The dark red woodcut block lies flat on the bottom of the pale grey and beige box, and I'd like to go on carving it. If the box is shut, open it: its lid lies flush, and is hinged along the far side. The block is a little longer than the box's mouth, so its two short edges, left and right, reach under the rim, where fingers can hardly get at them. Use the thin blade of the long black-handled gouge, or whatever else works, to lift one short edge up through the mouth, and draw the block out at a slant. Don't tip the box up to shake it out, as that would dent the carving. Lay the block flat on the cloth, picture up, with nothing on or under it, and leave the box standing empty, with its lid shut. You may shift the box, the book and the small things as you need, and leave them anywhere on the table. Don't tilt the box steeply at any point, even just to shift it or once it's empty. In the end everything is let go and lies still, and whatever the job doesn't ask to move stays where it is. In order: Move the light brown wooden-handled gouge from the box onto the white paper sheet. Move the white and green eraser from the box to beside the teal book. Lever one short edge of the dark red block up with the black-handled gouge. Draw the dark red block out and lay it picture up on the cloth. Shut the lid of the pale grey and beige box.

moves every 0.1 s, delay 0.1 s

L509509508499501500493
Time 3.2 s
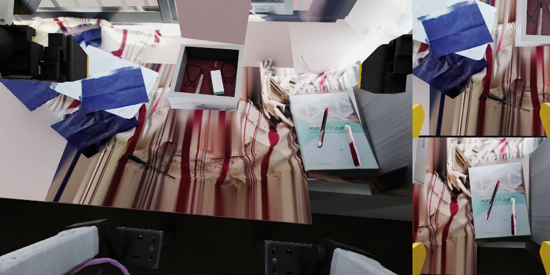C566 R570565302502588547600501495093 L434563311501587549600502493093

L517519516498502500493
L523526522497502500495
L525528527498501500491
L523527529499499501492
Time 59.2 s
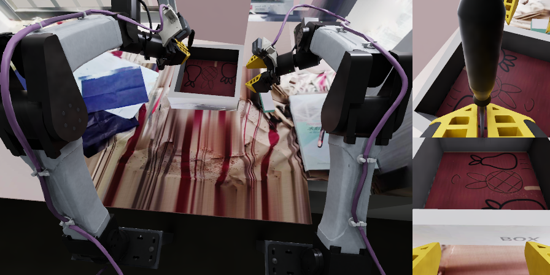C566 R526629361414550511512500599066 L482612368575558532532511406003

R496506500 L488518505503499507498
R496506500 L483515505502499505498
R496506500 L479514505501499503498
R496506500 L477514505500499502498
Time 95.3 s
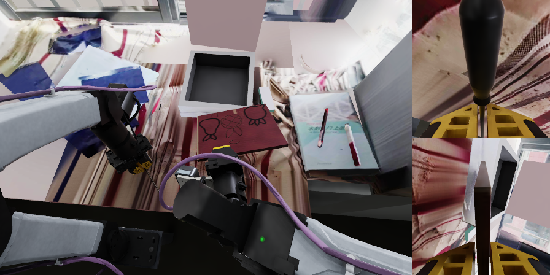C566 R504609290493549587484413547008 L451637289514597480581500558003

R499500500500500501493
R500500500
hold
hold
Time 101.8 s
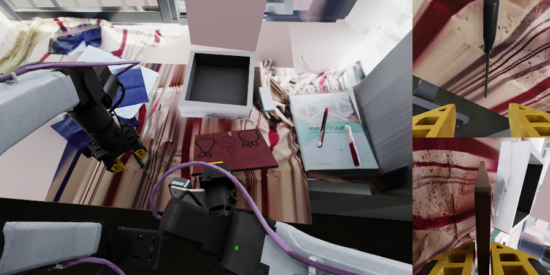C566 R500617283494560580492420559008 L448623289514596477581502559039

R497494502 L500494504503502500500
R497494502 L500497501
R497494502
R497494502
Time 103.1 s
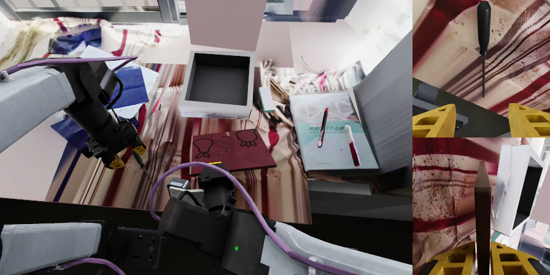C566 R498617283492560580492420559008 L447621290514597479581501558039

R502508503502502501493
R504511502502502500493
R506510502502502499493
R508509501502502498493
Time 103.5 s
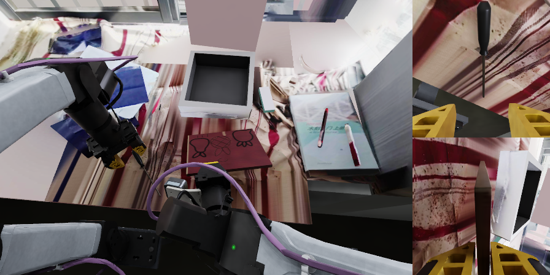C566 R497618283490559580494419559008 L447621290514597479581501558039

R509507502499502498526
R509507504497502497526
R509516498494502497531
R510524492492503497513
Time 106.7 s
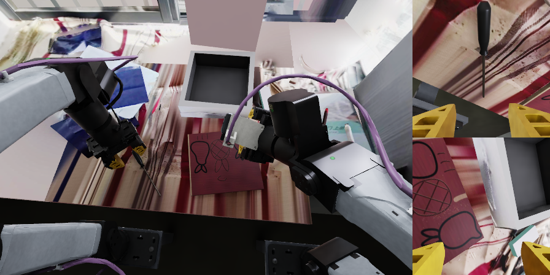C566 R520614306464573559530449581060 L447621290514597479581501558039

R503474542506498523500
R505472543507498523505
R506473542506498523505
R507474541506498522500
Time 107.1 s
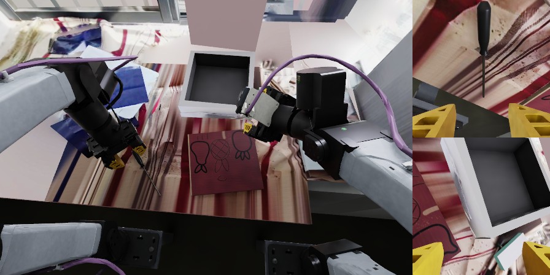C566 R525610320452563561542455579065 L447621290514597479581501558039

R508475541505499523500
R509474541505500524500
R510475539504500523500
R511475539504500523506
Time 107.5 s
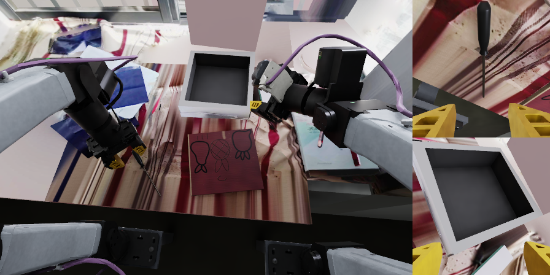C566 R529606333443552564551461577065 L447621290514597479581501558039

R512474540504500524506
R513476539503501523500
R514476539503501523500
R515476539503501523500
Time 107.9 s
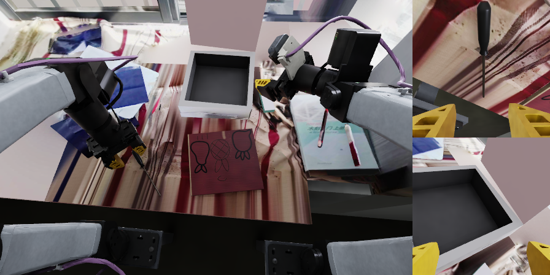C566 R533602345437540567559468574070 L447621290514597479581501558039

R516477538503501523500
R517478538502501523506
R518477537502501523506
R518477537502501522500
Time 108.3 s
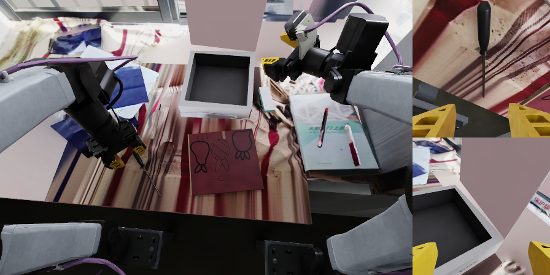C566 R538597359433525570567480572075 L447621290514597479581501558039

R518479533502501521500
R516482528501500518500
R514485523501500516500
R513487518500500514500
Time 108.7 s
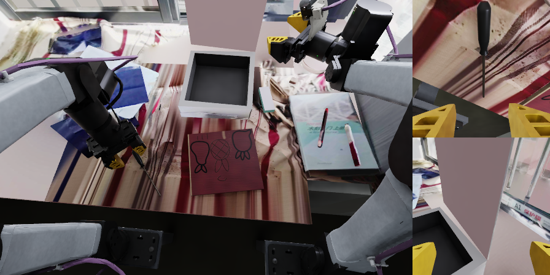C566 R542593369431514571571489570075 L447621290514597479581501558039

R512490514500500512500
R512493512500500510500
R511495510500500508500
R511497509499500507500
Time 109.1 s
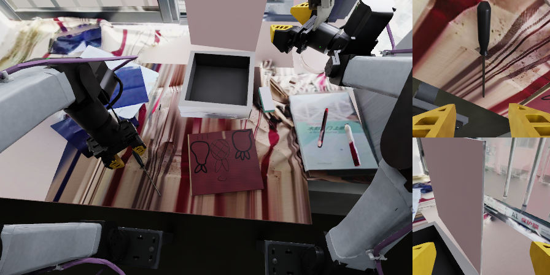C566 R544590374431507572572495570075 L447621290514597479581501558039

R511498508499500507500
R511499509499500507500
R511500508499501506500
R510501505499501505500
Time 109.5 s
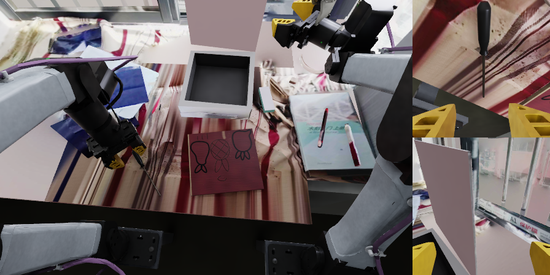C566 R545588376431503572572498569075 L447621290514597479581501558039

R509502503499500504500
R509502502500500503500
R509503502
R508504501
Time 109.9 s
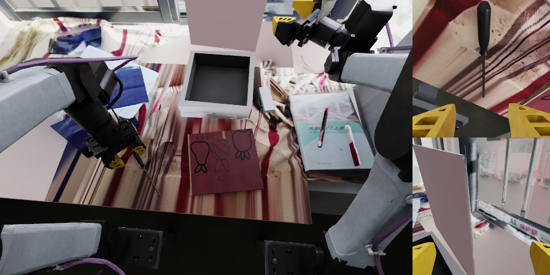C566 R545588377431502572572499569075 L447621290514597479581501558039

R508504501
R508504501
R508504501
R508504501
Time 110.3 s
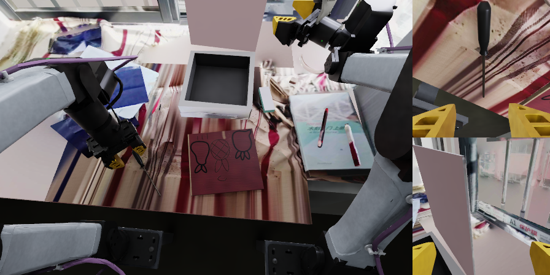C566 R545588377431502572572499569075 L447621290514597479581501558039

R507504501
R504502501
hold
hold
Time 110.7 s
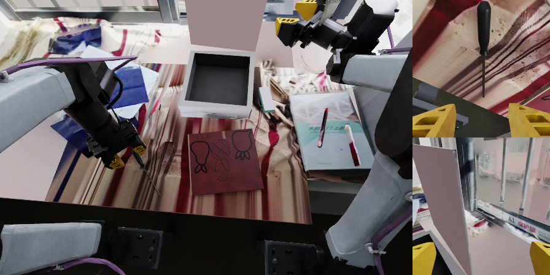C566 R547589377431501572572501569075 L447621290514597479581501558039

hold
hold
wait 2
R486497506499498500500
R473494513499495500500
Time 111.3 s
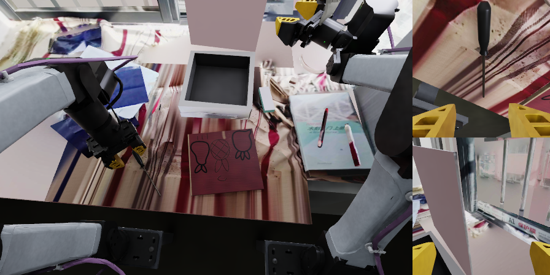C566 R547588378431501572572501569075 L447621290514597479581501558039

R467494516499494500500
R458499514497493501500
R455507512494494501500
R466510509493497501500
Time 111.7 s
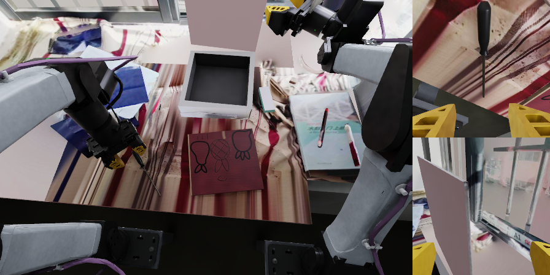C566 R536583382425497566566496575075 L447621290514597479581501558039

R466510507493499501500
R465510506493500500500
R470510502496501495500
R474512496499501490500
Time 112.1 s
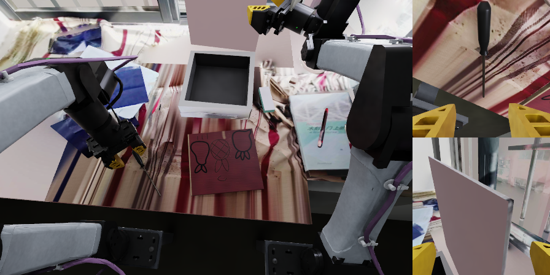C566 R527584383422498563563497578075 L447621290514597479581501558039

R485513488503501484500
R493511481507501479500
R496508474509501476500
R497500470511500474500
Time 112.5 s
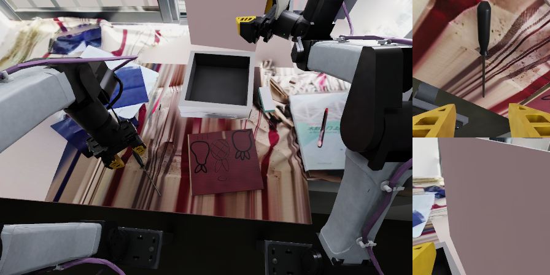C566 R521590381421507562561488579075 L447621290514597479581501558039

R496498465512498473500
R495502461512497472500
R495507458511496472500
R494511457510495471500
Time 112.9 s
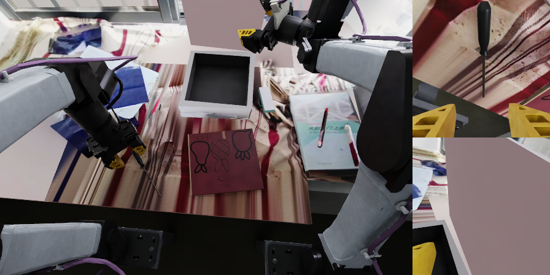C566 R522591372424519562553462576076 L447621290514597479581501558039

R495513457510494471500
R496515456509494471500
R497518457507493471500
R499520458505493471500
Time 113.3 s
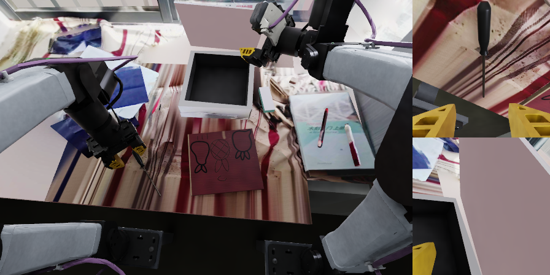C566 R522594363427530562540445574076 L447621290514597479581501558039

R501522459503492470500
R502525457501492470500
R503527457500492470500
R504529456500491470500
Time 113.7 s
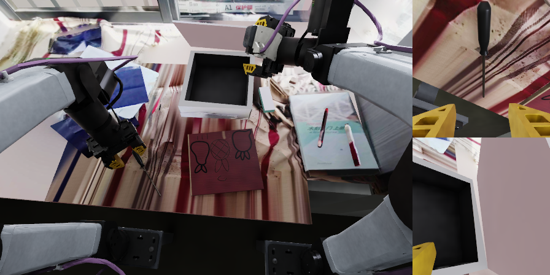C566 R523599354434546560516432571076 L447621290514597479581501558039

R505531457498490470500
R505532458496490470500
R506533458494490471500
R507535457492489471500
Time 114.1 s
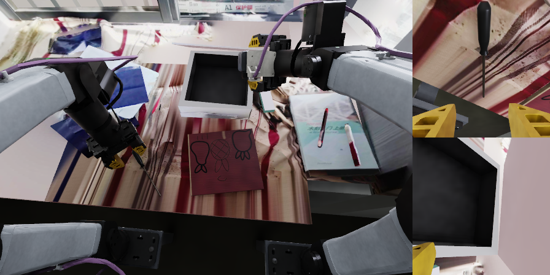C566 R524605348442559556495429570076 L447621290514597479581501558039

R508537458491489472500
R509537459491490472500
R508537462491491476500
R508539464490493479500
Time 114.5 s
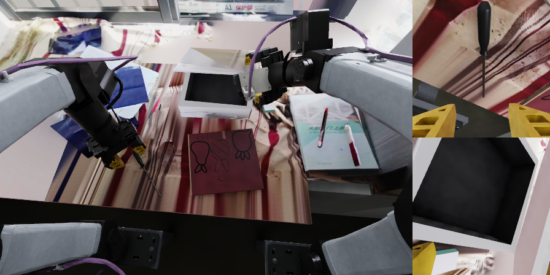C566 R525615342455575549471436571076 L447621290514597479581501558039

R507537469491494482500
R507536471490495485500
R506535473490496487500
R505534474490496490500
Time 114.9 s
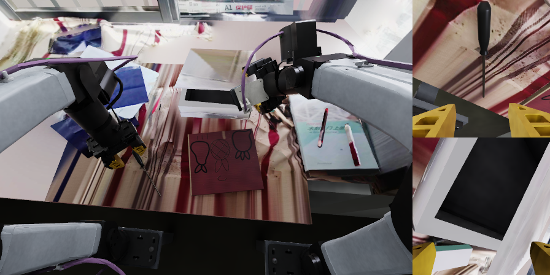C566 R525620339462580547461440570076 L447621290514597479581501558039

R504532475490497492500
R504529477491497493500
R503526479492497494500
R502523480493497495500
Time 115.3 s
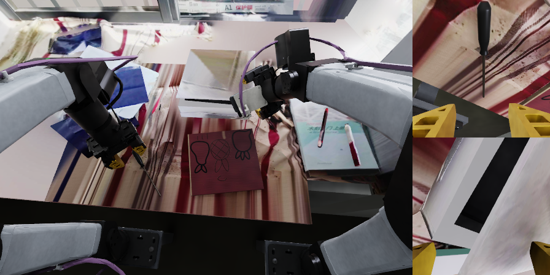C566 R526625338465583544458445572076 L447621290514597479581501558039

R501522481494497495500
R501521482494497495500
R501520482495497496500
R501518483495498496500
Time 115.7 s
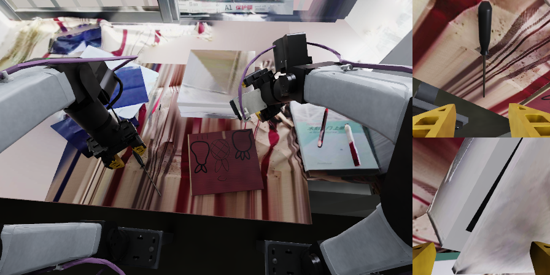C566 R527628337466584542457446572076 L447621290514597479581501558039

R501515483495498496500
R501513484495498496500
R501513484495498497500
R500513483495498497500
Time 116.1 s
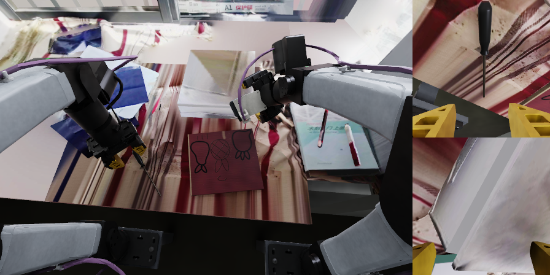C566 R527629337467584542456447572076 L447621290514597479581501558040

R500513483495498497500
R501513483495498497500
R500513483495498497500
R500513483495498497500
R500513483495498497500
R501513483495498497500
R501513483495498497500
R501510485495498497500
R500507488496498497500
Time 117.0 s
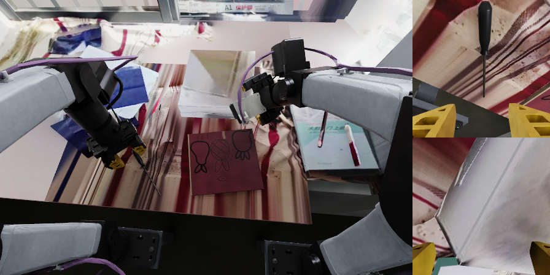C566 R527630336467585541456448573076 L447621290514597479581501558040

R500507488496498497500
R500507488496498497500
R501507488496498498500
R501507489496499498500
R501507489496499498500
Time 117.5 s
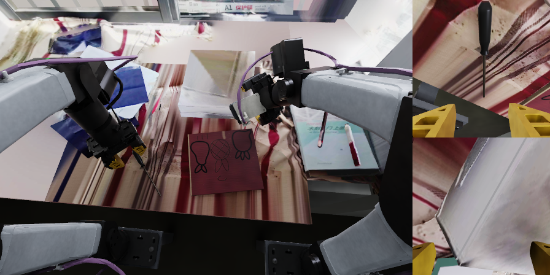C566 R527630336467585541455448572076 L447621290514597479581501558040

R501507489496499498500
R501507489496499498500
R501507489496499498500
R501507489496499498500
R506489487494504501500
R511470486492510504500
R518457485491515506500
R523445486491518508500
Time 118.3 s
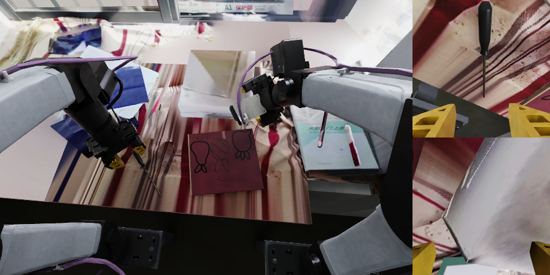C566 R528628332469588536457453577076 L447621290514597479581501558040

R533452489494520510500
R539466485494520510500
R535481482493517510500
R529490481493514510500
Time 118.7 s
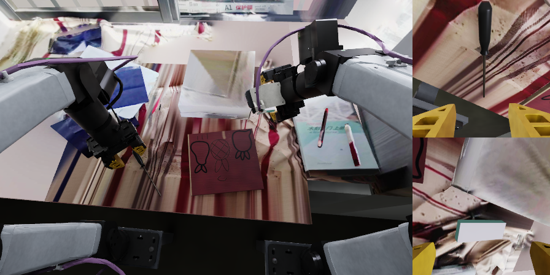C566 R540618331472587539476454585076 L447621290514597479581501558040

R522494481494511509500
R518495482496509509500
R515492485498507508500
R511490488499506507500
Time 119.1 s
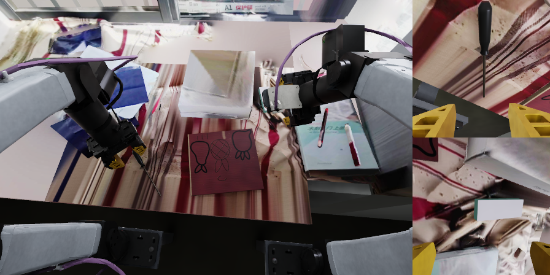C566 R547620328472588537486458589076 L447621290514597479581501558040

R508489491499505506500
R506489491499505506500
R506490491499505506500
R507490490499505506500
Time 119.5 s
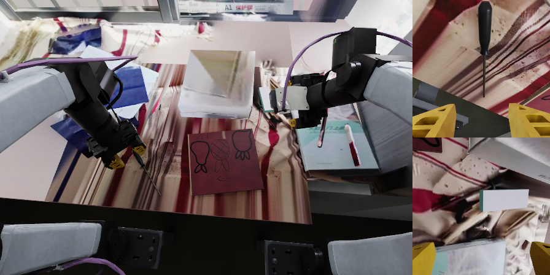C566 R551620326471588537490459590076 L447621290514597479581501558040

R507490490500505506500
R505490491500504506500
R502489492500503505500
R499488494501502505500
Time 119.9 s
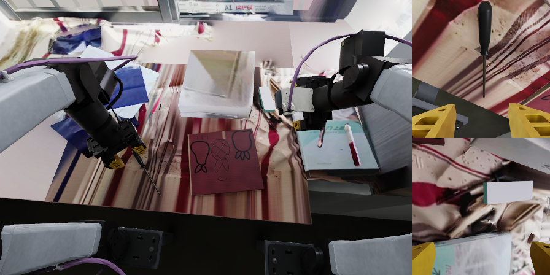C566 R553621325471588537494459591076 L447621290514597479581501558040

R498489494501502504500
R498489494501502504500
R498489495501502504500
R498488496501502504500
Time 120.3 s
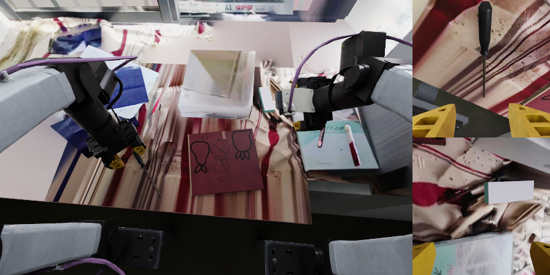C566 R553621325471588537494460591076 L447621290514597479581501558040

R498488496501502504500
R498488496501502504500
R498488496501502504500
R498488496501502504500
R499489496501501504500
R500493497
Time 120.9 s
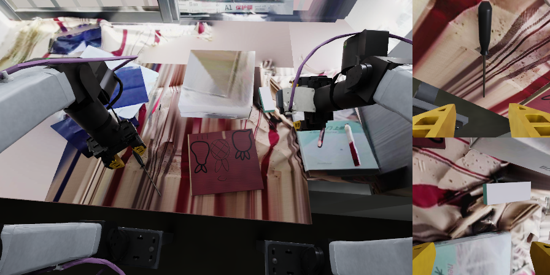C566 R553619324470587538495459591076 L447621290514597479581501558040

R500498498
hold
hold
hold
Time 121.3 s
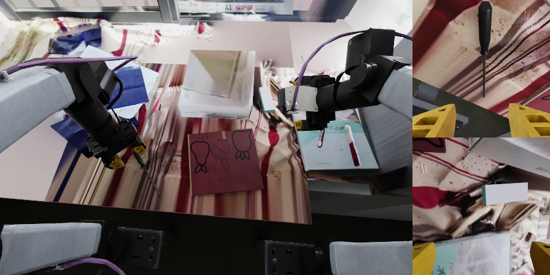C566 R553618324468587538497458591076 L447621290514597479581501558040

hold
hold
hold
hold
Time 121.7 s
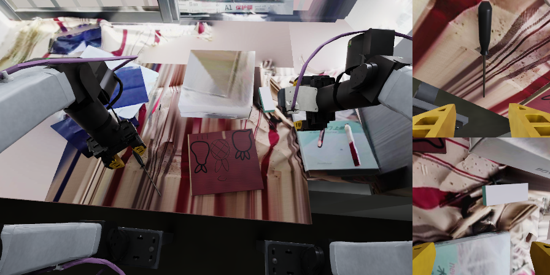C566 R553618324468587538497459591076 L447621290514597479581501558040

hold
hold
hold
hold
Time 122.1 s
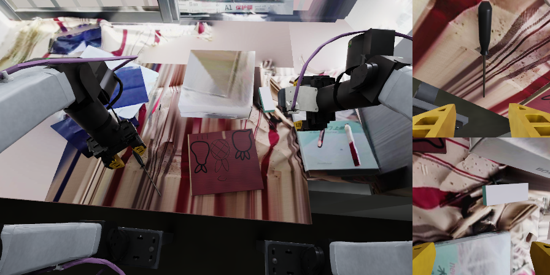C566 R553618324468587538497459591076 L447621290514597479581501558040

hold
hold
hold
hold
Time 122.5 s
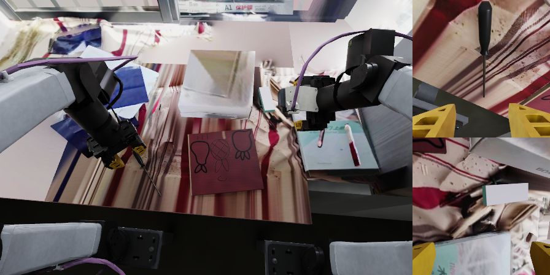C566 R553618324468587538497459591076 L447621290514597479581501558040

done
